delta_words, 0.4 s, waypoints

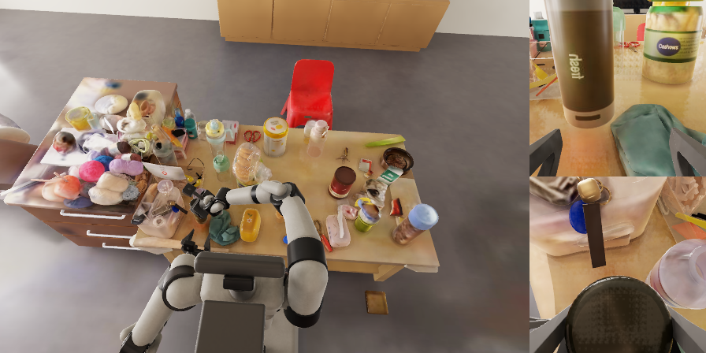R -264 1075 564, -58 77 28, 44 1 90, 53. L -253 1174 480, 22 -1 97, 97 0 -22, 72. Camera 1263, 2 83 56, 100 -2 0

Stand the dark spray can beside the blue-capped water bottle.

R left 9 down 21 near 2 tipaway 0 close 42 L right 0 close 1
